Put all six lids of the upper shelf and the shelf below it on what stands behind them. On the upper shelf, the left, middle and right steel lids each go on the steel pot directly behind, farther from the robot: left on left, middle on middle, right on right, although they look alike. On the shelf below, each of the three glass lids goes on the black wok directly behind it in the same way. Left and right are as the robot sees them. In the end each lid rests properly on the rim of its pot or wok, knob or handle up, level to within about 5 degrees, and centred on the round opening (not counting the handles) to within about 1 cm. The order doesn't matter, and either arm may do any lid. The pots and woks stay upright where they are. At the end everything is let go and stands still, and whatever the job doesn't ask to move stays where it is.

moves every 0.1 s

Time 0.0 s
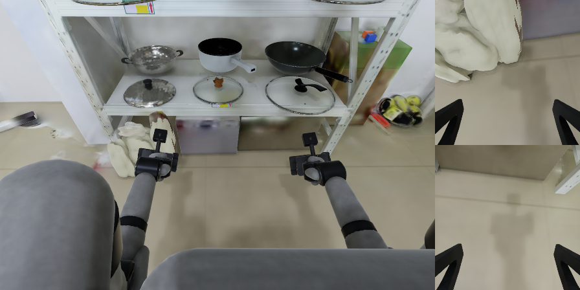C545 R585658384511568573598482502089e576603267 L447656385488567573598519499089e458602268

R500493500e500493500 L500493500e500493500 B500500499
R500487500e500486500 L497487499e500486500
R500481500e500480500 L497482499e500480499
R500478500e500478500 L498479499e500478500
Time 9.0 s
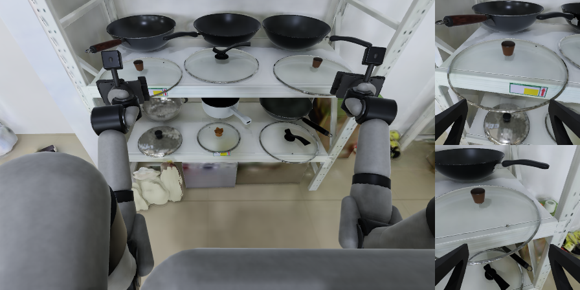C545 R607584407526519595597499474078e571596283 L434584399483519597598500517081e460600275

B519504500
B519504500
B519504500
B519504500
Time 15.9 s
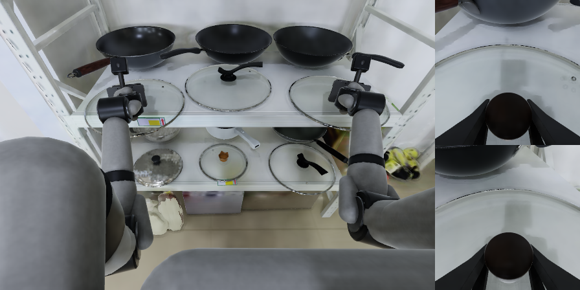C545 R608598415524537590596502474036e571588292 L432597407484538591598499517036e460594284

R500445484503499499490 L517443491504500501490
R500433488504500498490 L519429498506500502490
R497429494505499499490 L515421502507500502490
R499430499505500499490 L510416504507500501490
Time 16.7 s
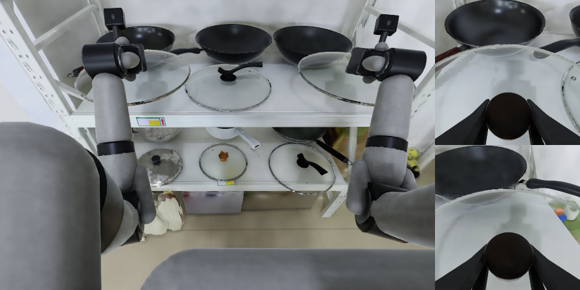C545 R608572410523537590597502475036e574584294 L440568405485538591599499517036e461587292

R500476501504500499490 L500474500505500501490
R500476501504500498490 L499475501505500501490
R500475502504500498490 L499474501505500501490
R500475502504500498490 L499475501505500502490
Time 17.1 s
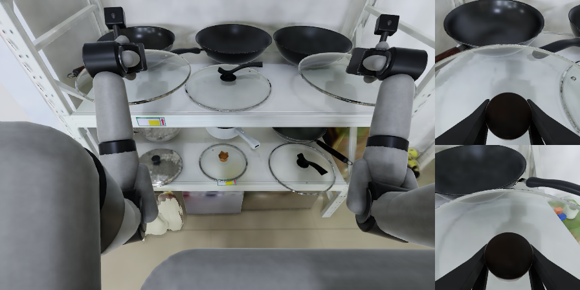C545 R608572410523537590597502475036e574584295 L440568405485538591599499516036e461587292

R499476502505500498490 L499476500505500502490
R499477502505500499490 L499477500505500501490
R499480502504500499490 L499479501505500501490
R500487501 L499486501503499501490
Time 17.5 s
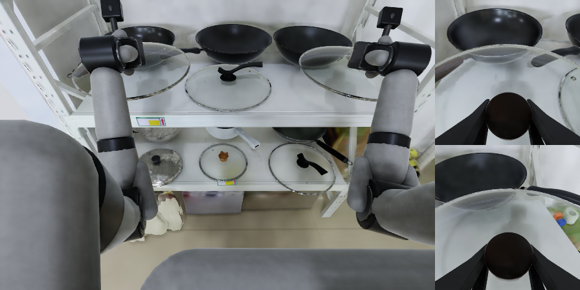C545 R608567410523534591597502475036e574583295 L440563405485534593599499516036e461586293

R501494500 L500494500
hold
hold
hold
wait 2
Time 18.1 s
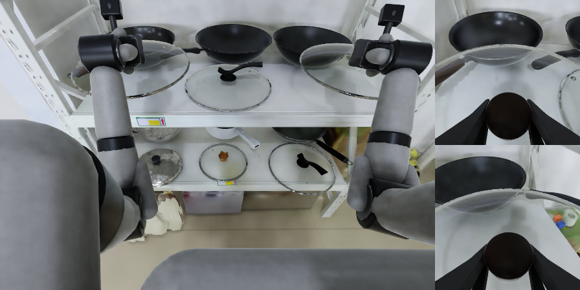C545 R608566410523533591597502475036e574583296 L440562405484534593599500517036e461586293

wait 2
B506501500
B511501500
B516501500
B519501500
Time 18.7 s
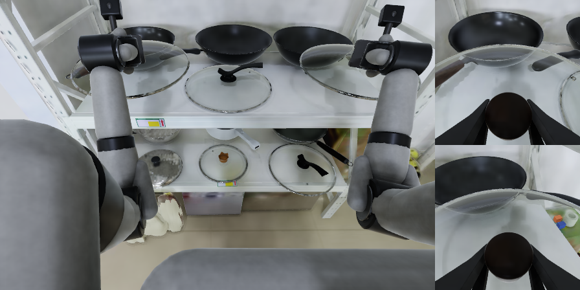C545 R608566410523534591597502475036e574583295 L439562405484534593599500517036e461586293

B520501500
B519501500
B519501500
B519501500
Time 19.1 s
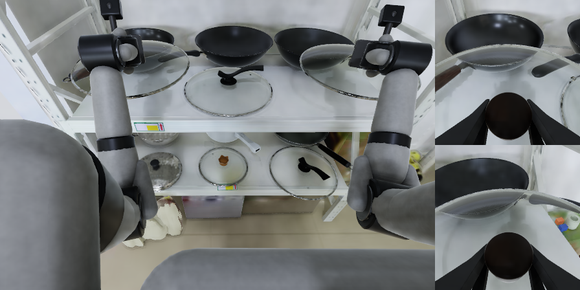C545 R608566410523534591597502475036e574583295 L439562405484534593599500517036e461586293

B519501500
B520501500
B520501500
B520501500
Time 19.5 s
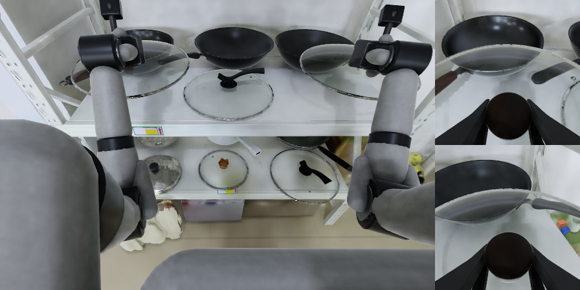C545 R608566410523533591597502475036e574583295 L439562405484534593599500517036e461586293

B519501500
B519501500
B519501500
B519501500
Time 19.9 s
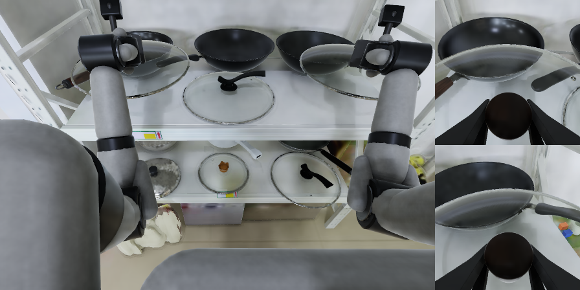C545 R608566410523533591597502475036e574583295 L439562405484534593599500517036e461586293

B520501500
B520501500
B520501500
B519501500
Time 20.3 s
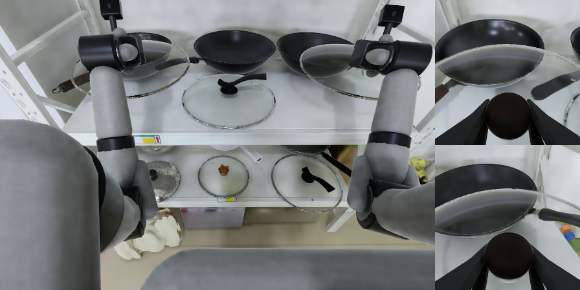C545 R608566410523533591597502475036e574583295 L439562405484534593599500517036e461586293

B519501500
B519501500
B519501500
B519501500
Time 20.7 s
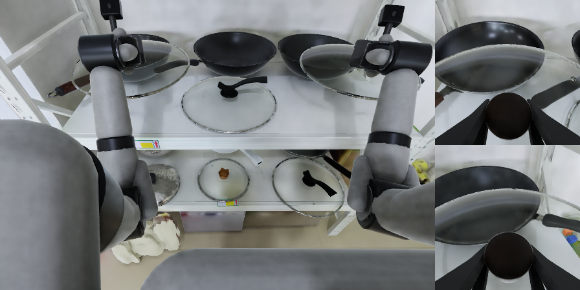C545 R608566410523533591597502475036e574583295 L439562405484534593599500517036e461586293

B520501500
B520501500
B520501500
B520501500
